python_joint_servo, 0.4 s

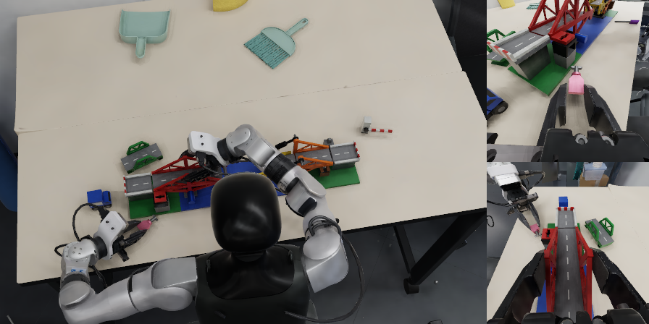R joints -76 -12 38 37 21 24 60, 320 119 100, -6 86 -51, 100 6 -1, 52. L joints 6 73 -20 19 -56 -34 -55, 215 232 28, 52 -75 -42, -82 -57 -2, 22. Camera -355 48 1332, 48 -5 -87, -10 -100 0
right.servo_j([-1.329, -0.216, 0.671, 0.644, 0.370, 0.426, 1.043])
right.gripper.move(0.052)
left.servo_j([0.102, 1.278, -0.357, 0.326, -0.981, -0.588, -0.962])
left.gripper.move(0.022)

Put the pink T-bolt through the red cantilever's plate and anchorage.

right.gripper.move(0.038)
left.servo_j([-0.061, 1.346, -0.303, 0.562, -0.878, -0.809, -1.305])
left.gripper.move(0.008)
